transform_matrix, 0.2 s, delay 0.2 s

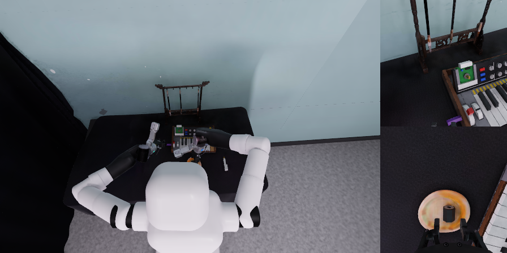R 409 -46 67, -2 17 -99, 96 29 3, 36. L 516 167 126, 70 -25 -67, -32 -95 1, 25. Camera -148 -30 1257, 57 1 -82, -1 -100 -1
right matrix: -0.287 0.958 -0.024 0.409 0.943 0.287 0.169 -0.046 0.169 0.026 -0.985 0.067; gripper: 0.036
left matrix: 0.632 -0.324 0.704 0.516 -0.212 -0.946 -0.246 0.167 0.745 0.006 -0.667 0.126; gripper: 0.025

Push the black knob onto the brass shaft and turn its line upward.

right matrix: -0.288 0.957 -0.026 0.408 0.943 0.288 0.166 -0.047 0.167 0.023 -0.986 0.067
left matrix: 0.601 -0.341 0.723 0.515 -0.218 -0.940 -0.262 0.170 0.769 0.000 -0.640 0.133
